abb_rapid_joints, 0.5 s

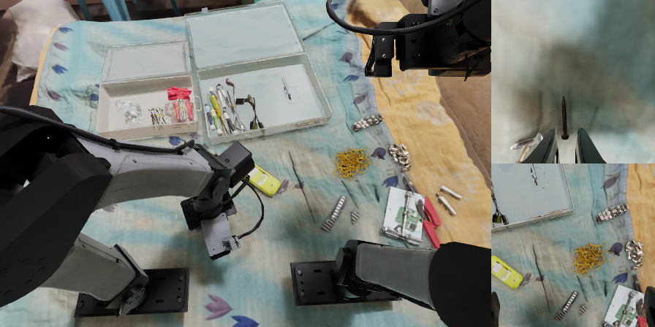R joints -13 76 97 -84 -5 -10, 271 -256 346, 47 -1 -88, -2 -100 0, 98. L joints -46 91 37 -39 -2 113, 146 67 16, -2 6 -100, -36 93 6, 15. Camera -41 3 629, 48 -4 -88, -5 -100 2
T_ROB_R: MoveAbsJ [-13.0,76.3,97.2,-83.7,-5.4,-10.4], vmax, fine, tool0;
T_ROB_R: g_MoveTo 98.2;
T_ROB_L: MoveAbsJ [-45.6,91.3,36.9,-38.5,-1.7,113.0], vmax, fine, tool0;
T_ROB_L: g_MoveTo 14.9;

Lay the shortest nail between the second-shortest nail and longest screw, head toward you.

T_ROB_L: MoveAbsJ [-45.7,94.2,34.7,-32.8,-1.1,112.9], vmax, fine, tool0;
T_ROB_L: g_MoveTo 15.5;
